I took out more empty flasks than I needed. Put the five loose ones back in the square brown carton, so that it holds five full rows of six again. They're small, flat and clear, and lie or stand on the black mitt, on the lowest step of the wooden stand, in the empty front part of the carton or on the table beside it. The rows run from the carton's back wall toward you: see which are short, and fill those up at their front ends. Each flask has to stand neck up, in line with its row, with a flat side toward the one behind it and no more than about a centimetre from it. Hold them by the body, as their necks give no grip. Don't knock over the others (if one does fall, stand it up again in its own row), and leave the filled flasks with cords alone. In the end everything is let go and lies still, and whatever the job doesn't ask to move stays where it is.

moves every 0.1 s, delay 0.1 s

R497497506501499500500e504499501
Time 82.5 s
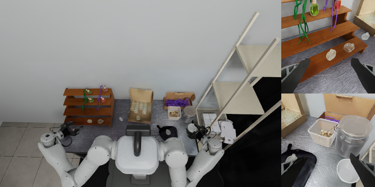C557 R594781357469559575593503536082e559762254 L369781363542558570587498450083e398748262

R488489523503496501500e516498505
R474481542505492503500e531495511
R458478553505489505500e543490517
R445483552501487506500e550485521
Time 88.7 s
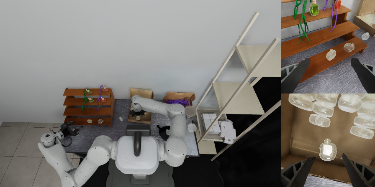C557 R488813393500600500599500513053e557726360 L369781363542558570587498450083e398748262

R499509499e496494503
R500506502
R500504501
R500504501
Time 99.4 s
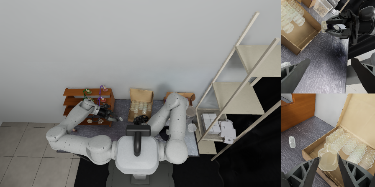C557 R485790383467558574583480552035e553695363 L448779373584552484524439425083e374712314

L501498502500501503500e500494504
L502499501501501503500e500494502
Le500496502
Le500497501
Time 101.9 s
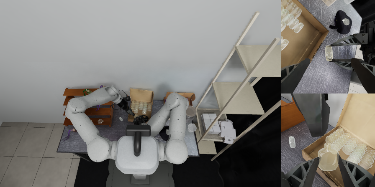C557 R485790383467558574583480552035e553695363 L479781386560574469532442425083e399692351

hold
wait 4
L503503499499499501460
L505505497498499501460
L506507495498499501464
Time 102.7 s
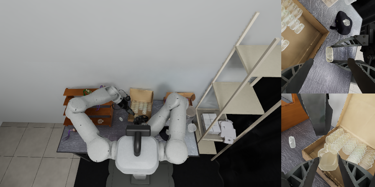C557 R485790383467558574583480552035e553695363 L480782386560574469533442426060e399692352

L506508496499499501484
L506507495499500500494
L505506495498500500500
L504505496
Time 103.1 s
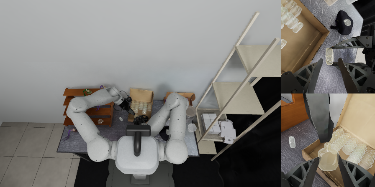C557 R485790383467558574583480552035e553695363 L482784385560574468534441427035e400693353

L503505497
L503505498
L504504497
L504504497
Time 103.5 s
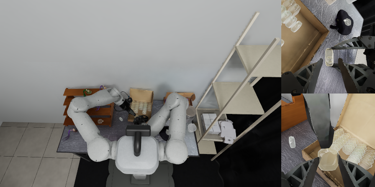C557 R485790383467558574583480552035e553695363 L483786384559574468535441427035e401694353

L504504497
L504505497
L504504497
L504504497
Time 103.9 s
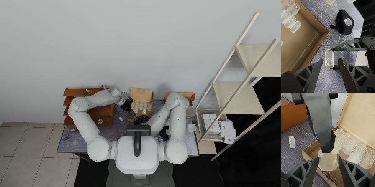C557 R485790383467558574583480552035e553695363 L484787383559574468535441427035e402695354

L504504497
L504505496
L504505496
L503504496
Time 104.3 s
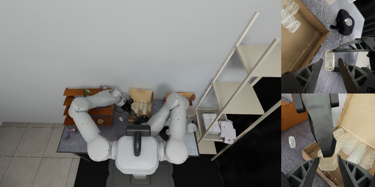C557 R485790383467558574583480552035e553695363 L485788383559574468535441427035e402696354

L502502497
L501501498
hold
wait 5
L500500500500500500472
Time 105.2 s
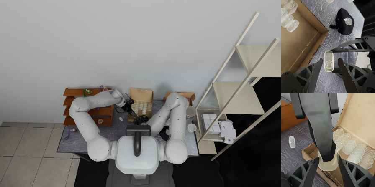C557 R485790383467558574583480552035e553695363 L486789382559574468535440428035e402696355

L500500500500500500472
L500500500500500500485
L500499500500500500493
L500500500500500500493
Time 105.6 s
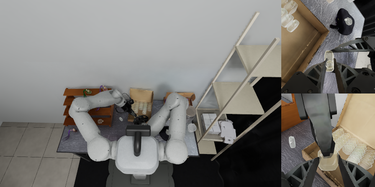C557 R485790383467558574583480552035e553695363 L486789382559574468535441427015e402696355

L500500500500500500493
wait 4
R500500500500500500517
R500500500500500500517
R500500500500500500512
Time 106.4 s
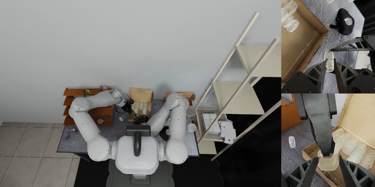C557 R485790383467558574583480552044e553695363 L486789382559574468535441427015e402696355

hold
hold
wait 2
R504493491
R509485482
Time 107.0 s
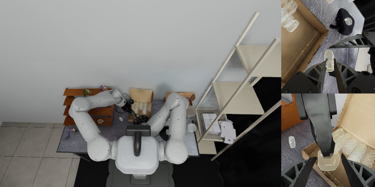C557 R486790383467558574583480552050e553694363 L486789382559574468535441427015e402696355

R511474474
R507481484e507488497 Le500500500
R500492494e510500498 Le500500500
hold
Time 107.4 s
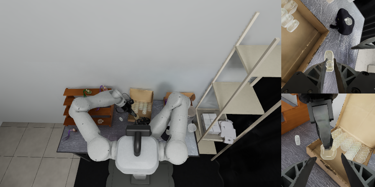C557 R488783376467558574583479552050e554690362 L486789382559574468535441427015e402696355

hold
hold
hold
L497506504504503503490e505496503
L489521514516512509490e516488510
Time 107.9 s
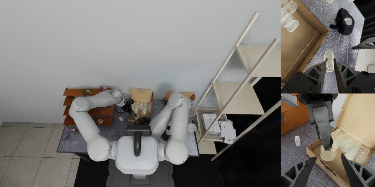C557 R488783376467558574583480552050e556691362 L485790382559574468534441427015e404695355

L478533529529524516490e531478516
L470531542535533520490e541470518
L467519549534536520490e546467515
L471506546528533517490e541469509
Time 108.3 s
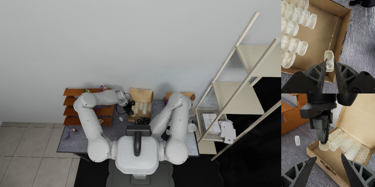C557 R488783376467558574583480552050e556692362 L477802395534593486510482402015e414688360

L479498532517522512490e528479504
L490497515507509505490e513490501
L497498505502502501490
L499499502
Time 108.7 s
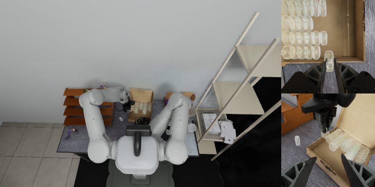C557 R488783376467558574583480552050e556692362 L470802405520598500485503401015e424680361

hold
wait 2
L502505502
L504510502
L506514500
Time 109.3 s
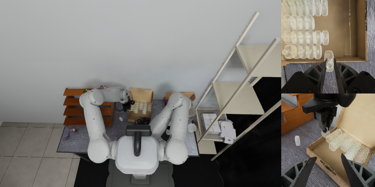C557 R488783376467558574583480552050e556692362 L470802406520598500485504401015e425681361

L506512499
L504511499
L502511500500500501490
L502511500
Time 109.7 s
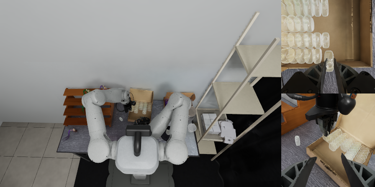C557 R488783376467558574583480552050e556692362 L473807406520598500485504401015e427684363

L501510500
L501508500
L501508500
L501506500
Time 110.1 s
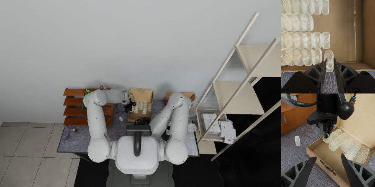C557 R488783376467558574583480552050e556692362 L473810407519598501485504401015e428686364

L501506500
L501506500
L501506500
L501506500
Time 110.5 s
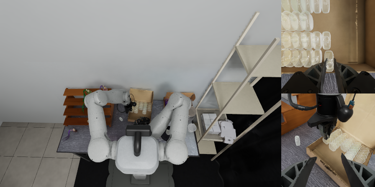C557 R488783376467558574583480552050e556692362 L473812407519598500485503401015e429688365

L501506500
L501506500
L500506500
L500506500
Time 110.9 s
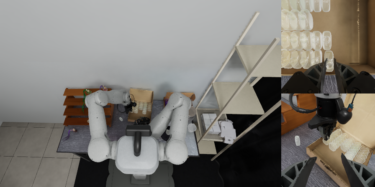C557 R488783376467558574583480552050e556692362 L473814407519598500485503401015e429690365

L500506500
L501506500
L501505500
L500504500
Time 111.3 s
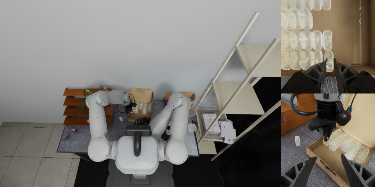C557 R488783376467558574583480552050e556692362 L473816408519598500485503401015e430691365

L500502500
L500502499
L500502499
L500502499
L500502499
L500502499
L500502499
L500502499500500500514
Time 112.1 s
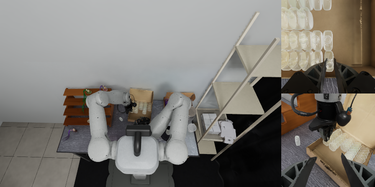C557 R488783376467558574583480552050e556692362 L474816408519598500485504401015e430691365

L500502499500500500509
L500501499500500500506
hold
hold
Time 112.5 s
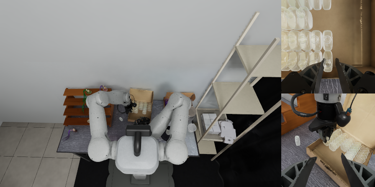C557 R488783376467558574583480552050e556692362 L474816408519598501485504401024e430691365

hold
L500495500
L500490500
L499485501
L499483501
L500482501
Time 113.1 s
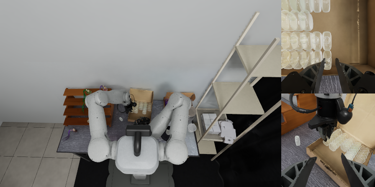C557 R488783376467558574583480552050e556692362 L473813407519598500484504401024e429689365

L500480501
L487475490500499499500
L473471479500497498500
L464469475500496498500
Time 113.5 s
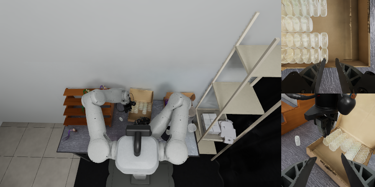C557 R488783376467558574583480552050e556692362 L471805404520598500485503401024e425682361

L465467476500496498500
L466467476500496498500
L467467475500496498500
L467468475501496498500
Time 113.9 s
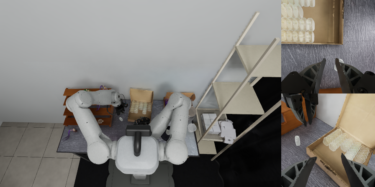C557 R488783376467558574583480552050e556692362 L456793394522598500490502401024e410670350

L468467475501496497500
L468467474500496497500
L468467476501496497500
L468467476501496497500
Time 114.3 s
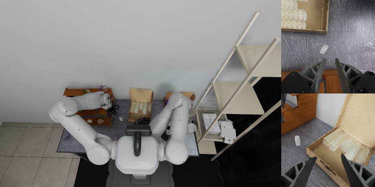C557 R488783376467558574583480552050e556692362 L442782383524597500495502400024e398663333

L468467476501496497500
L482479488502497498500
L496491499
L501498501
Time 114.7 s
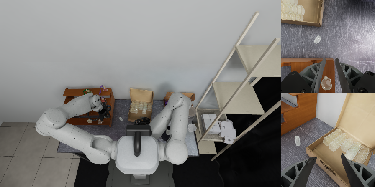C557 R488783376467558574583480552050e556692362 L432772375527596502499502400024e391659317

hold
hold
L497501501e500501501
L489507506499498497500e499504505
L476514511498495495500e498508511
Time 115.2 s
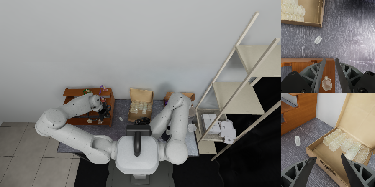C557 R488783376467558574583480552050e556692362 L432772376528596502499503400024e391659318

L461523512498493495500e496512515
L448529510498493495500e496515517
L437532505498492496500e495518518
L428533498498493498500e495520518
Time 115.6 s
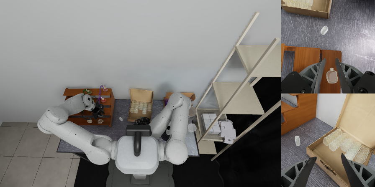C557 R488783376467558574583480552050e556692362 L416780382535593504507502400024e390664323

L426530491498495500500e495520516
L428526485498496502500e496519514
L437520482498497503500e496517511
L450514483499499503500e497513508
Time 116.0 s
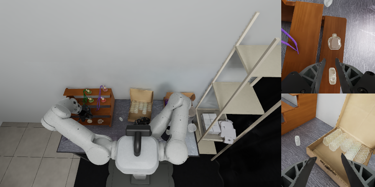C557 R488783376467558574583480552050e556692362 L388790380536593505513501401024e388671329

L470508488e498509505
L487504494e499504503
L497502499
hold
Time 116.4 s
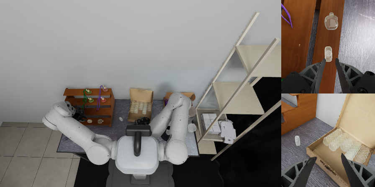C557 R488783376467558574583480552050e556692362 L378793377534594505513500401024e388674330

hold
hold
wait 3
L501503500500499500512
L503507501500499500512
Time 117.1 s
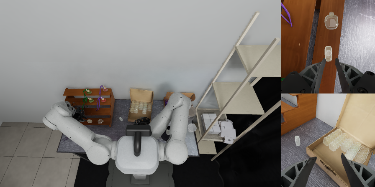C557 R488783376467558574583480552050e556692362 L378794377534594505514500401026e388674331

L504509500499499500508
L504509499
L504508499500499500500
L503507499
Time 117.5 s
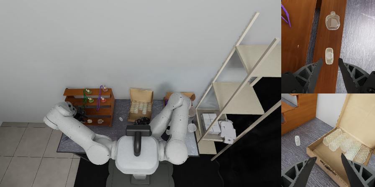C557 R488783376467558574583480552050e556692362 L379796378534594505515500401035e388675332

L503506498499499500500
L502506498
L502505498
L502505499
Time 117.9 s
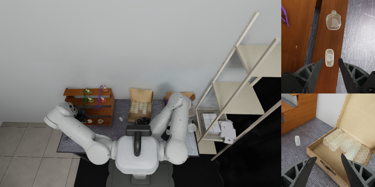C557 R488783376467558574583480552050e556692362 L380798378533594506516500401035e388676333

L502505499
L502506499
L502506499
L501505499
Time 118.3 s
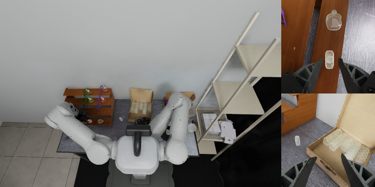C557 R488783376467558574583480552050e556692362 L381800378534594506516500401035e388677333

L501505499
L501505499
L501505499
L501506499
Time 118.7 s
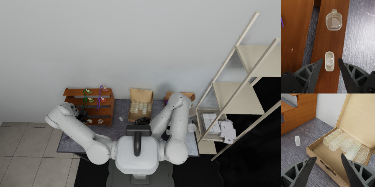C557 R488783376467558574583480552050e556692362 L381802378534594506516500401035e387678334

L500504499
L499502499
hold
hold
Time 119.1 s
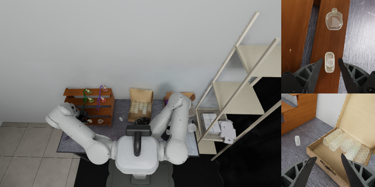C557 R488783376467558574583480552050e556692362 L382803378534594506516500401035e387679334

hold
hold
L500500499500500500471
L500500499500500500471
L500500499500500500483
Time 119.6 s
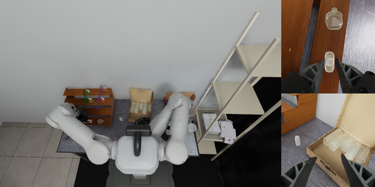C557 R488783376467558574583480552050e556692362 L381803378533594505516500401020e387679334

L500500499500500500492
L501500500500500500492
L501500500500500500492
L503491501
L505483501500502500490
L515477507501507500490
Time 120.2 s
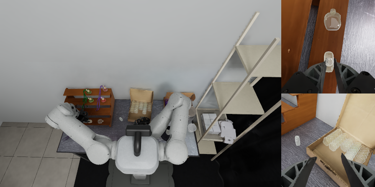C557 R488783376467558574583480552050e556692362 L382801377534594505516500401015e388677334

L525476510502511500490
L518484508502508500490
L507493505501503500490
hold
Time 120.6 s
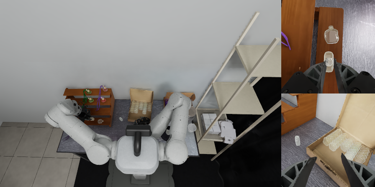C557 R488783376467558574583480552050e556692362 L388795379534594503506501400015e391671334

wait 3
L513496497497504500490e505496504
L542488486489514501490e518485511
L569476470480525503490e534474518
L575468455475532507490e545468520
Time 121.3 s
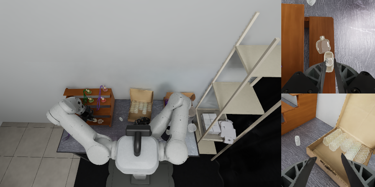C557 R488783376467558574583480552050e556692362 L399792374532594487493489401015e396668336

L559468449476531509490e545471517
L535476462484521507490e533481510
L512489484494509504490e515491504
L501497497499502502490
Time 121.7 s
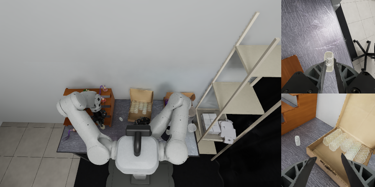C557 R488783376467558574583480552050e556692362 L418782357513588455464462415015e410659341

hold
hold
hold
L506503510502499500490e503502504
L523512538508497500490e513507516
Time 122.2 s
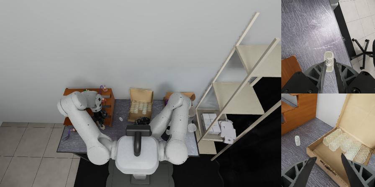C557 R488783376467558574583480552050e556692362 L419781357511588454463461416015e412659343

L548523571516494500490e527514529
L577532590520492499490e538523539
L603536591520492495490e545533542
L620537578517492491490e547540539
